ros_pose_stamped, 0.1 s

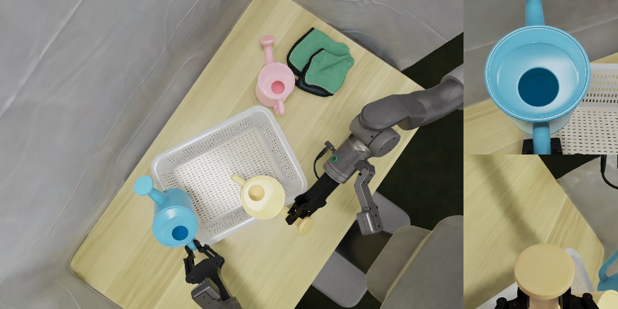R 268 54 225, 1 87 -49, 57 40 72, 25. L 417 237 223, 85 -32 -42, -35 -94 0, 15. Camera 442 52 1042, 3 -4 -100, -81 -58 0
right_pose: {position: {x: 0.2684, y: 0.0542, z: 0.2252}, orientation: {x: -0.261, y: -0.824, z: -0.482, w: 0.147}}
right_gripper: {position: 0.0246}
left_pose: {position: {x: 0.4169, y: 0.2370, z: 0.2229}, orientation: {x: 0.831, y: -0.150, z: 0.528, w: 0.096}}
left_gripper: {position: 0.0152}

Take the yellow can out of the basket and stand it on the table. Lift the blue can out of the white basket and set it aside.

right_pose: {position: {x: 0.2437, y: 0.0466, z: 0.2238}, orientation: {x: -0.220, y: -0.838, z: -0.470, w: 0.172}}
right_gripper: {position: 0.0000}
left_pose: {position: {x: 0.4193, y: 0.2605, z: 0.2153}, orientation: {x: 0.836, y: -0.118, z: 0.531, w: 0.077}}
left_gripper: {position: 0.0000}
